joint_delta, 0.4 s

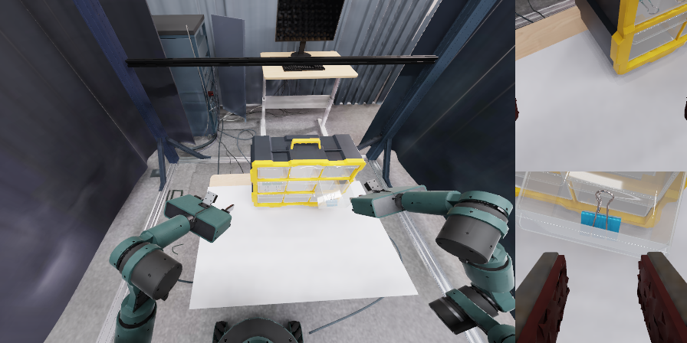R joints 144 -75 52 125 24 -112 -144, 539 -318 271, 53 15 -84, 27 -96 0, 24. L joints -90 -117 156 -133 46 91 0, 529 112 266, 68 -35 -64, -46 -89 0, 62. Base. Camera 261 -2 754, 63 0 -78, 0 -100 0

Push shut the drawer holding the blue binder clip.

R500500500499500502500496 L500500500500500500500501 B500500498
